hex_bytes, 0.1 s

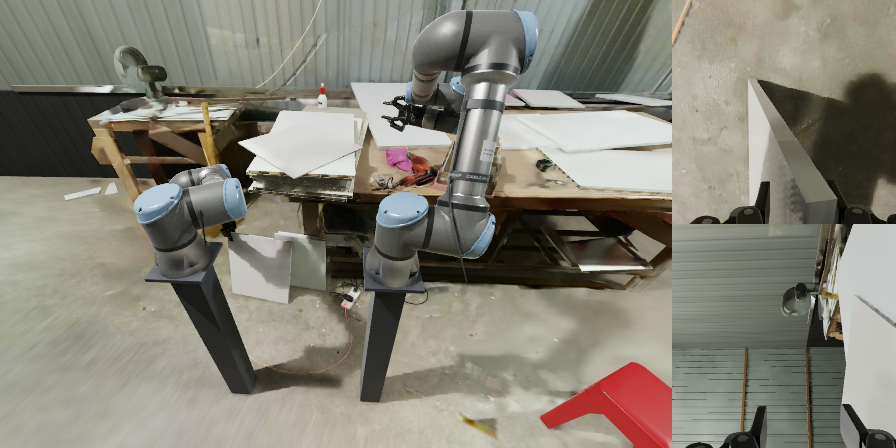R 202 356 1204, -87 -3 49, -3 100 1, 53. L -626 1137 1294, 19 96 -22, 16 19 97, 41. Camera 1483, 0 62 78, 100 0 0

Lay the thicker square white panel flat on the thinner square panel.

80080080080080080067A7FB7BA7E88047B8800A5A
